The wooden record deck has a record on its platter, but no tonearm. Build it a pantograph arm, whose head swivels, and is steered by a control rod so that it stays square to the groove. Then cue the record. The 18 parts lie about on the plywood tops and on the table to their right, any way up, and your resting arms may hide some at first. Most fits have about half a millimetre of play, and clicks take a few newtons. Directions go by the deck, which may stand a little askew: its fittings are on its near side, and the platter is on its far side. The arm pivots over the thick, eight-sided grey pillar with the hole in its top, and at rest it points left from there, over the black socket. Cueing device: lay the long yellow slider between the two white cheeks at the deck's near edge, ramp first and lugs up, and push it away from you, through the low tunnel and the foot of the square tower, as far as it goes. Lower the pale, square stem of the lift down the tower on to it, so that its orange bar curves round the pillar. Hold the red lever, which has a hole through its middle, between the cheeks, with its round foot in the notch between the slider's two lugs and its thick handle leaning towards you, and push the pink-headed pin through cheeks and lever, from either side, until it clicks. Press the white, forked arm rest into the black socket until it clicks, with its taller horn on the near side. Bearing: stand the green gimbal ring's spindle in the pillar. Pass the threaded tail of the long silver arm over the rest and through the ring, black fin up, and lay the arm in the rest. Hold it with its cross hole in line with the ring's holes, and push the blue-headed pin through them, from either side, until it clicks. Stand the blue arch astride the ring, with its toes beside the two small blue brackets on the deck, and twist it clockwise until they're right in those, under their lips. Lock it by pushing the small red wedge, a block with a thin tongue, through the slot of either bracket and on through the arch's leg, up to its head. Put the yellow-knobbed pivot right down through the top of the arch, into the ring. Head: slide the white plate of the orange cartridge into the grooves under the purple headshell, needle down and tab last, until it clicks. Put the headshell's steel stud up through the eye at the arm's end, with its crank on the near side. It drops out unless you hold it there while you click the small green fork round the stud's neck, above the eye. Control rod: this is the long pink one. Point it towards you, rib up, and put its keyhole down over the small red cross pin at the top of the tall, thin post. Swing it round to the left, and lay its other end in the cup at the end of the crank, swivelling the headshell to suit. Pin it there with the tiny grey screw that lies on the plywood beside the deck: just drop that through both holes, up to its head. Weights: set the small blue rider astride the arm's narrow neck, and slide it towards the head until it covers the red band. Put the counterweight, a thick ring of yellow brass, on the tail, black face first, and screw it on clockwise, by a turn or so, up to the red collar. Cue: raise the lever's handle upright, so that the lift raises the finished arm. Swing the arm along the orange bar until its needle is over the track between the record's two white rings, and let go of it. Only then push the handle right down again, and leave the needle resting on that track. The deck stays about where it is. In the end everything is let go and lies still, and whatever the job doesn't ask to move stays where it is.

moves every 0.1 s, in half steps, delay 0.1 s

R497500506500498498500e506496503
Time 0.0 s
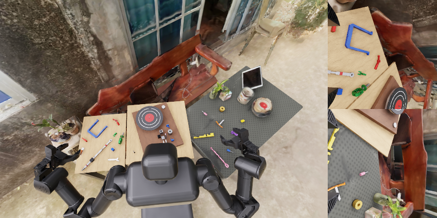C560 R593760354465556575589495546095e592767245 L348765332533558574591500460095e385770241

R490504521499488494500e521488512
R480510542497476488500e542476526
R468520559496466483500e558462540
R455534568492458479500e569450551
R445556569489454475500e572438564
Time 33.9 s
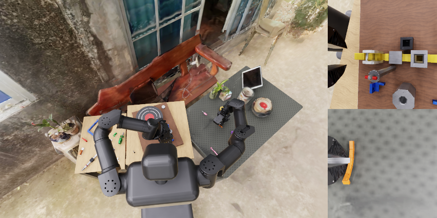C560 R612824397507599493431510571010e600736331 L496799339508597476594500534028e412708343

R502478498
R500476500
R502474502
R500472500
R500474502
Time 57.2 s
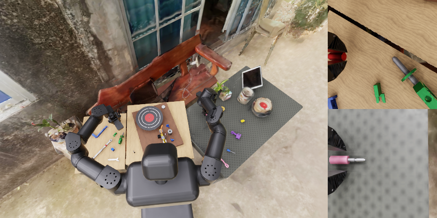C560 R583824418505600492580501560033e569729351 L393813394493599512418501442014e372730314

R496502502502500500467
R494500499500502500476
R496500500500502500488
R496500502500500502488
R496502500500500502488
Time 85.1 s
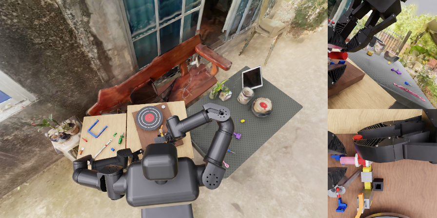C560 R501799353490598519468479592022e570694348 L495800343590509543515587452028e369755289

R512496503 L502496500
R512496505 L502496498
R512496503 L500496500
R512494505 L502496500
R512494503 L502494500
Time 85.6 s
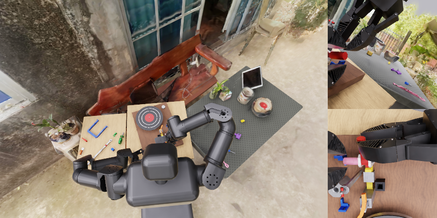C560 R502798353489598518468479592022e571693347 L495800343590509543515587452028e369755289

R512494505 L500496500
R512496503 L502496500
R512496505 L502494498
R512496505 L500496500
R512496505 L502496500
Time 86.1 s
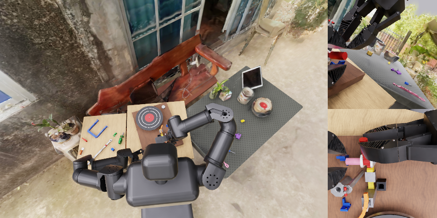C560 R503796353489598518468479592022e572693347 L495800343590509543515587452028e369755289

R512498503 L502496500
R510498505 L500496500
R510500505 L500496500
R508500505 L502496500
R508500505 L502496500
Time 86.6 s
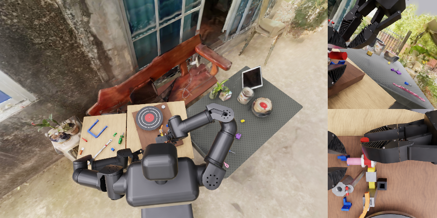C560 R503796353489598518468479592022e573692346 L495800343590509543515587452028e369755289

R510500505 L500496500
R510500505 L500496500
R510500505 L502496500
R510500505 L502496500
R510500505 L500496500
R506502503 L500496500
L502496500
L502496500
L500496500
L481486490e487484487
L446468474e466452460
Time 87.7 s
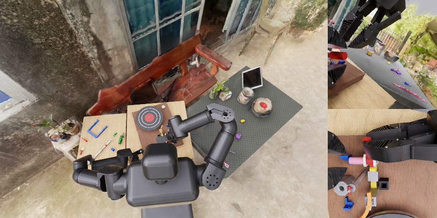C560 R504796353490598519468479592022e573692346 L494800342590509543515586452028e368754288

L439462470e462442454
L468476483e481468474
L497488494
L502494496
L502496496
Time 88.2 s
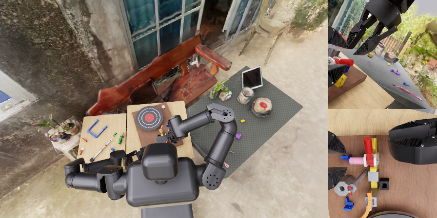C560 R505796353491598519468479592022e573692346 L486795339590509544514587452028e363746282

L502496498
L502496498
L502496498
L502496498
L502496498
L502496498
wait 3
L491502505500498502500e496494496
L464510516493492509500e488476481
L427522529486484523500e478450462
L396528534479478532500e473426447
L375528525472476537500e474406441
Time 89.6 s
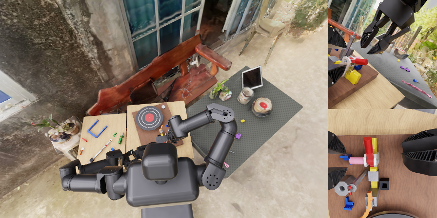C560 R505796354491598519468479592022e573692346 L476798342585522549509584447028e361739277

L364526508470478541500e482390442
L364518490467482543500e492380445
L374512473465484543500e502374456
L392510455466488541500e511380469
L415504449468494535500e518396480
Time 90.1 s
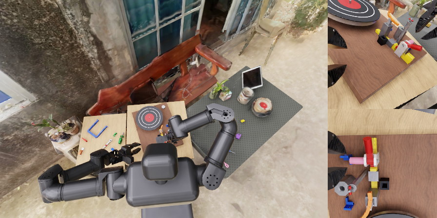C560 R505796354491598519468479592022e573692346 L443804340559564548492564424028e358712264

L438500453473496527500e519420488
L463500470484498516500e513452493
L485500488495500506500e506480499
L496500498
hold
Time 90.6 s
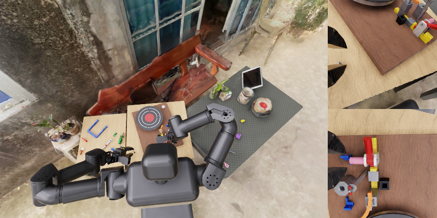C560 R505796354491598519468479592022e573692346 L432804332547580538485550415028e361697262

hold
hold
L470512499491494509500e502492504
L401536490473482529500e509472513
L332546471453468549500e515450528
L308530450440462556500e522440540
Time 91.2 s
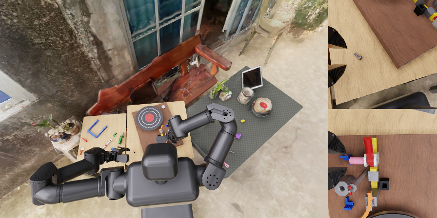C560 R505796354491598519468479592022e573692346 L418809330531590529488534407028e362693263

L339502441443466548500e522446544
L400488460465478531500e517464532
L461492484487490513500e509484515
L492498497
hold
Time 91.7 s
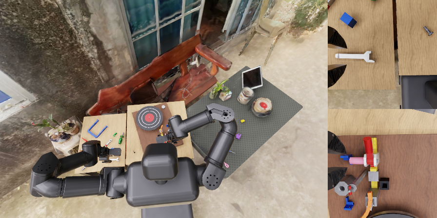C560 R505796354491598519468479592022e573692346 L391810320500600500503500400028e366684270

hold
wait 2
L506510499
L512520499500500498500
L516522500
L512522501
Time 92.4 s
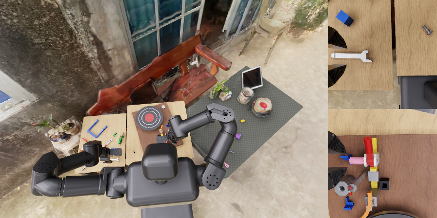C560 R505796354491598519468479592022e573692346 L392813320501600500504500400028e364686272

L510524503
L508520501502502498500
L504520500
L498522500
L500522498
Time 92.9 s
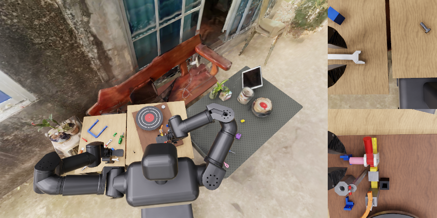C560 R505796354491598519468479592022e573692346 L394818320502600501503501400028e362692273

L498516500
L500512502
L498506502500500500472
L500502502500500500472
L498500504502500500480
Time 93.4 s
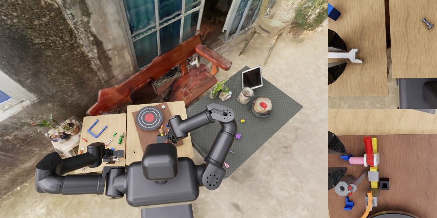C560 R505796354491598519468479592022e573692346 L394820320502600500503500400015e361695274

L500500502502498500492
L500498500500498500491
L500498500500500500491
L498486502
L498474502
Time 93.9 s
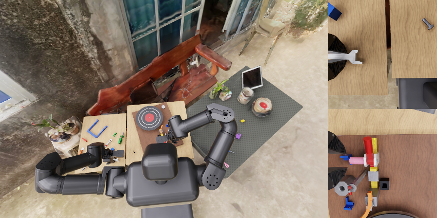C560 R505796354491598519468479592022e573692346 L394820320502600501503500400010e361694274

L498476502
L500476502
L500472500
L500474502
L500488502
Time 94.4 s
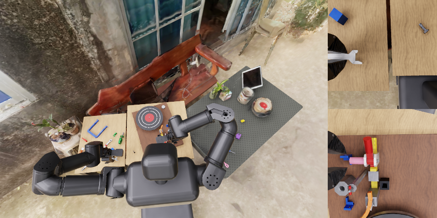C560 R505796354491598519468479592022e573692346 L394813320502600501503501400010e364688272

hold
hold
hold
R500498502e502500500
R499498512498504504500e515504495
R497496526497510512500e535512490
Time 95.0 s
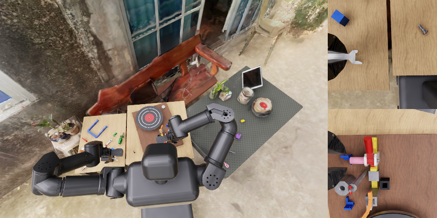C560 R505796354490598519468479592022e575693346 L394813320502600501503501400010e364687272

R500492540496516518500e554520481
R509492549494518521500e569528473
R518490562496522524500e580534462
R537490570496524524500e587540451
R555490574495524526500e593546437
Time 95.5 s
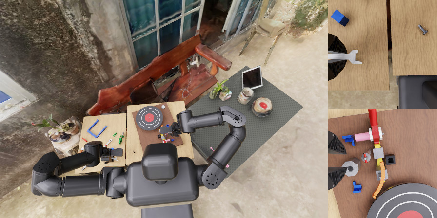C560 R508793369475595518488478597022e592700336 L394813320502600501503501400010e364687272

R581492575498526524500e595548421
R608500567498526520500e590552409
R631506556498524516500e583552396
R655516538499524510500e572552385
R674526514498524504500e561550376
